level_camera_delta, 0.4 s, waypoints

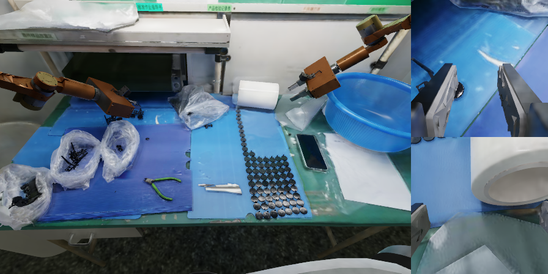R 363 462 664, -66 75 12, 18 -1 98, 64. L -255 469 581, 47 69 55, 70 9 -71, 22. Base. Head -10 48. Camera 582, 1 74 67, 100 -2 0

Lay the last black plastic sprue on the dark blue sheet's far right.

R500500500 L452536542496462493499 E500500
